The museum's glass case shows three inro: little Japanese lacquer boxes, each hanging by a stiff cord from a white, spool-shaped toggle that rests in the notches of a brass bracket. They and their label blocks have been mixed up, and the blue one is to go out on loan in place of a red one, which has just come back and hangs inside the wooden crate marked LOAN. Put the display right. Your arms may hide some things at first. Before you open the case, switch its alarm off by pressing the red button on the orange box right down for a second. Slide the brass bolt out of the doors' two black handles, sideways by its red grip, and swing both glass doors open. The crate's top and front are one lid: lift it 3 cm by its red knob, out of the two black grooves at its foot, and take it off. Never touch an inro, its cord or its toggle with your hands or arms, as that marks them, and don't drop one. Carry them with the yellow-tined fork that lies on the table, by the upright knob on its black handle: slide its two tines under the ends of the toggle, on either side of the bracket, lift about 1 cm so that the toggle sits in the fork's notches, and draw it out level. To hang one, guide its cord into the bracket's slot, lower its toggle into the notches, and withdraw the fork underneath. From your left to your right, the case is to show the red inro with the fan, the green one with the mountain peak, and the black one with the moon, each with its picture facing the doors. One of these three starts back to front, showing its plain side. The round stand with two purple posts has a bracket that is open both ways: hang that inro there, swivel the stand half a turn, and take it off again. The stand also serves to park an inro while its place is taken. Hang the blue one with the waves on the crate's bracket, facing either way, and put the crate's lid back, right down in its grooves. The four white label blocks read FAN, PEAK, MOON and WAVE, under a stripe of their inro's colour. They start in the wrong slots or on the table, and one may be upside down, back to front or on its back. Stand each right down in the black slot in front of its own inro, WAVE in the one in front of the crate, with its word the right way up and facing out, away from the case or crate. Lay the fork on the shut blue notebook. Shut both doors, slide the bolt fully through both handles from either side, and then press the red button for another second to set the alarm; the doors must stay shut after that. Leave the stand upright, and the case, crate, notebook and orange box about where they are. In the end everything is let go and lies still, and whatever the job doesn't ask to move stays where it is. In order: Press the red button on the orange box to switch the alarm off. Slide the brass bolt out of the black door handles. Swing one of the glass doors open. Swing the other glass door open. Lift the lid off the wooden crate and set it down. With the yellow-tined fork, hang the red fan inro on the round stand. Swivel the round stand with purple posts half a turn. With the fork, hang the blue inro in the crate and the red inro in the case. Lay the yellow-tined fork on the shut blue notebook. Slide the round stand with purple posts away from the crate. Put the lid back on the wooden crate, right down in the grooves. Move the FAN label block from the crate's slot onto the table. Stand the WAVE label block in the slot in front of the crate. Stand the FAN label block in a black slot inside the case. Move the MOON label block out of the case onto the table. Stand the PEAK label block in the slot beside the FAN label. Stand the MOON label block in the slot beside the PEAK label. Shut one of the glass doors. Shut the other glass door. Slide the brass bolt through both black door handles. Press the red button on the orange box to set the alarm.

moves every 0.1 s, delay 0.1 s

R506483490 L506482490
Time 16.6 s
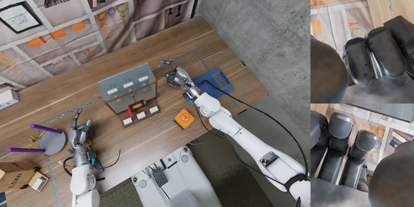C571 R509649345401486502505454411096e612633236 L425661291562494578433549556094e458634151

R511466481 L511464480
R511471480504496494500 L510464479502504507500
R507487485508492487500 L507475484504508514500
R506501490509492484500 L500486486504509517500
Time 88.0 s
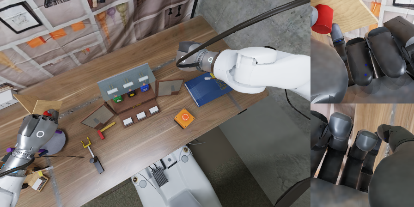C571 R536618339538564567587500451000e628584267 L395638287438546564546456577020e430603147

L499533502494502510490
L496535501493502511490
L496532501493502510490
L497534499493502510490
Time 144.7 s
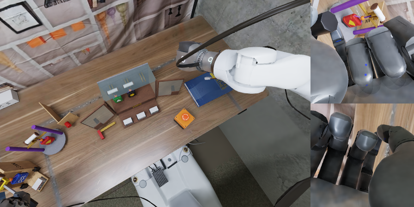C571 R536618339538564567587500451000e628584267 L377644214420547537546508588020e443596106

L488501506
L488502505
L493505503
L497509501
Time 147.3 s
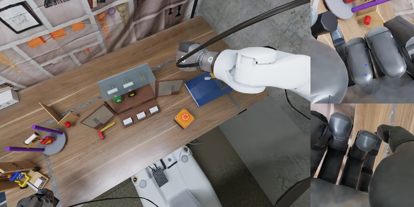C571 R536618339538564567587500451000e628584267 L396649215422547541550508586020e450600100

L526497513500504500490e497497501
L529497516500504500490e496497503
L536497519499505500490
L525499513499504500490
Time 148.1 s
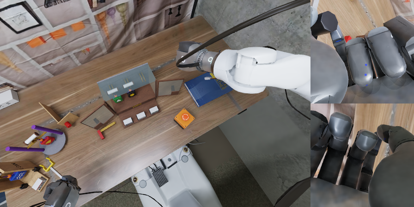C571 R536618339538564567587500451000e628584267 L416646227426547548558508581020e447601104

L525498514500504500490
L528498517499504500490
L535497521500506500490
L523498514500505500490
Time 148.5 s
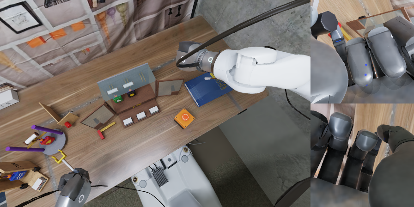C571 R536618339538564567587500451000e628584267 L426645234428547552562508578020e444601108

L524499514500505500490e489493511
L528498518500505500490
L534498521500506500490
L524499514499504500490
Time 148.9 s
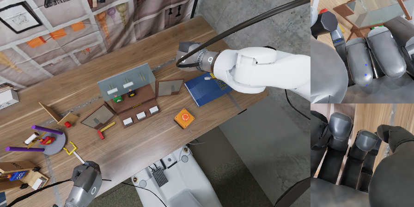C571 R536618339538564567587500451000e628584267 L436644241432547556566508574020e440598113

L524499515499505500490
L527499519500506500490
L533498522500506500490
L524500514500504500490e493506520
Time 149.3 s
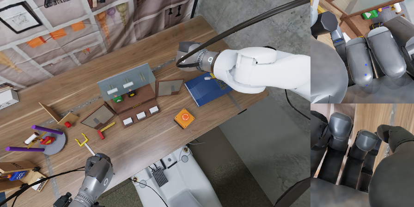C571 R536618339538564567587500451000e628584267 L445643248435547560571508570020e435595120

L524500515500505501490e495513522
L528501518500506500490
L534498522500507500490
L524501514499505500490
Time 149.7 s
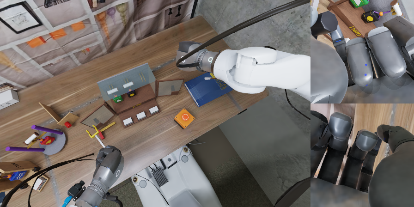C571 R536618339538564567587500451000e628584267 L455643255439546564575509566020e432598129

L525501515499506499490
L528501519500506500490
L532500523500506500490
L523501515499505500490
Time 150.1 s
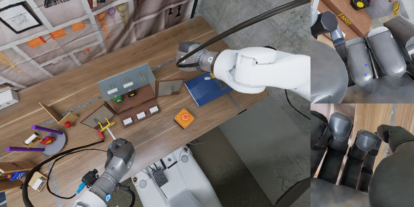C571 R536618339538564567587500451000e628584267 L465643262443546568579509560020e431603141

L522502515499505500490
L525503519500506500490
L532503522500507499490
L523503514499505499490
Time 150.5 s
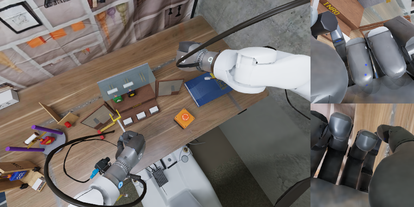C571 R536618339538564567587500451000e628584267 L474643270449546572584508554020e432608153

L522503515499505500490e500498523
L524504519500506501490e501497528
L530503523500508500490
L523504514499506500490
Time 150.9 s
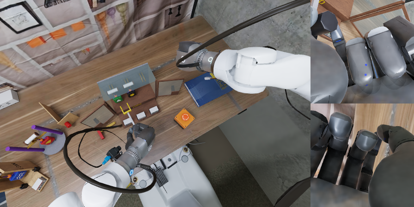C571 R536618339538564567587500451000e628584267 L483644277454546576587508548020e433610163

L512503516499504500490
L506504519
L506503520500502500490e500492519
L504502511e496490511
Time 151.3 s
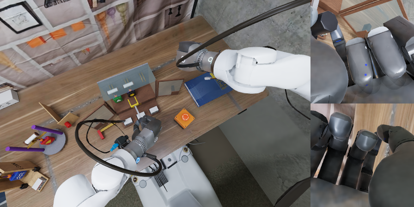C571 R536618339538564567587500451000e628584267 L488644284458547578590508543020e435610171

L499501508
L496502508
L496501510
L497500508
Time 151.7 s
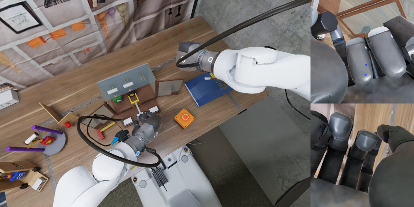C571 R536618339538564567587500451000e628584267 L488645288459546578590509542020e435607175

L497500507
L497500507
L498500507
L498500506e497493505
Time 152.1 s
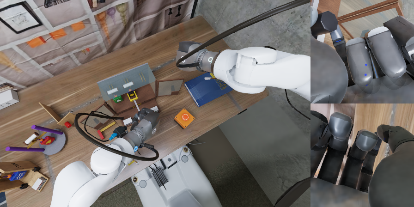C571 R536618339538564567587500451000e628584267 L486645291459547578590509542020e435606176

L500500503e497494503
hold
hold
hold
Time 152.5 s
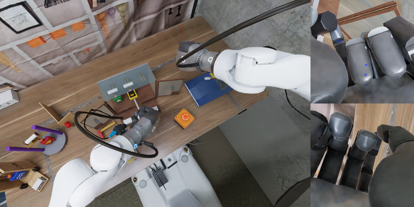C571 R536618339538564567587500451000e628584267 L486645292459546578590509542020e434605178

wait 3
L497500505
L494499510499501500490
L492499515
L492499516
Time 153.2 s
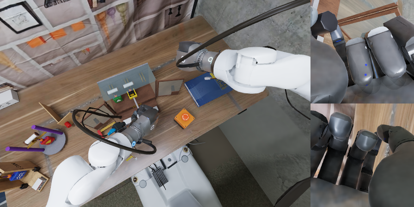C571 R536618339538564567587500451000e628584267 L485645295460547578591509542020e434604179

L493501515
L495500514
L497499509
L498496505
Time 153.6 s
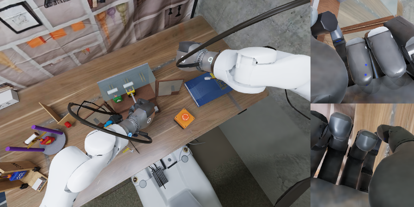C571 R536618339538564567587500451000e628584267 L482645300459547578590509542020e435602183

L500493502
L500490501
L500488501
L500487502
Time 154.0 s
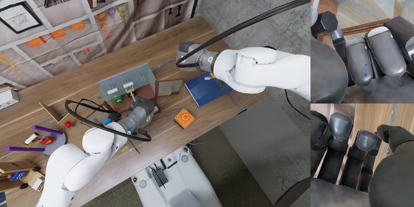C571 R536618339538564567587500451000e628584267 L482643301459548578591509542020e435601184

L501487501
L501491501
L500495501e497495500
L501498501e497496500
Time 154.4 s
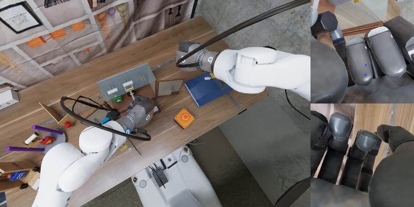C571 R536618339538564567587500451000e628584267 L482639301459548578590509542020e434600185

hold
hold
hold
hold
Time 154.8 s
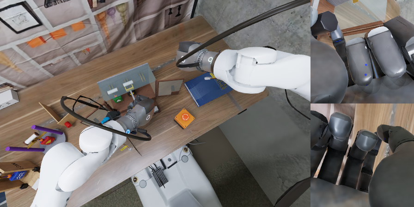C571 R536618339538564567587500451000e628584267 L482639301459548578591509541020e434599185

L503499494
L506498488
L509499482
L509500480
L512501474
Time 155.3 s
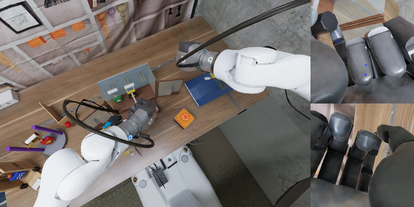C571 R536618339538564567587500451000e628584267 L484638296459547578590509542020e433600182

L515501468
L511501477
L517500486e499501495
L524499489e502502503
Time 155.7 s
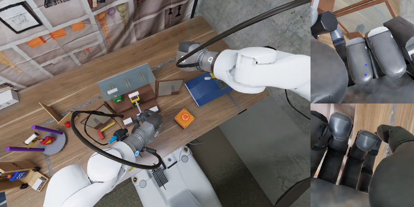C571 R536618339538564567587500451000e628584267 L489639287459547578590509542020e433602177

L535500497
L538501507
L536500511
L520501507
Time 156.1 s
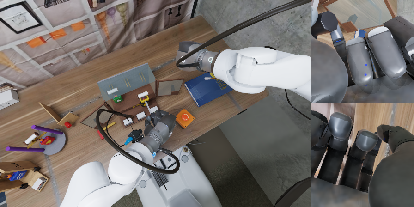C571 R536618339538564567587500451000e628584267 L501638287459547578590509542020e436604183

L511502511500500499490
L505502517
L506501517
L501500514
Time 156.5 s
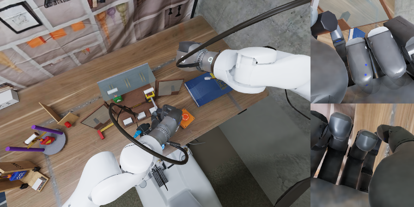C571 R536618339538564567587500451000e628584267 L506638292460547578590508542020e440605188

L496500512
L495500510
L496501508
L497501507
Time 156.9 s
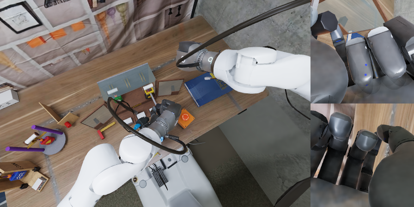C571 R536618339538564567587500451000e628584267 L505638297460547578590508542020e441604191

L497501508e499493506
L497500508e499492506
L497500507
L497501503
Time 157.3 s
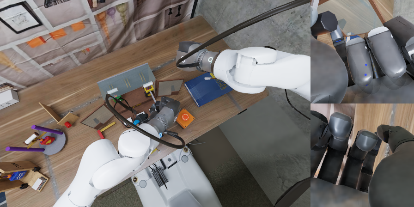C571 R536618339538564567587500451000e628584267 L504638299460547578591508542020e440602192

L499501501
hold
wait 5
L497500505499499501490
L494500509
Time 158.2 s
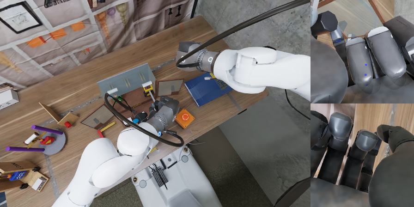C571 R536618339538564567587500451000e628584267 L503638300459547578590508542020e440601193

L493500511
L493501511
L494501511
L495501511
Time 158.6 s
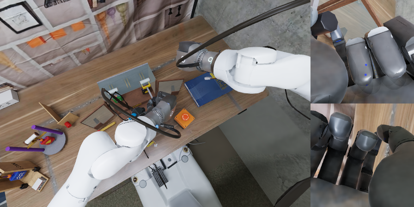C571 R536618339538564567587500451000e628584267 L501638304459548578590509542020e441600195

L495501511
L495501511
L497504507
L499508503
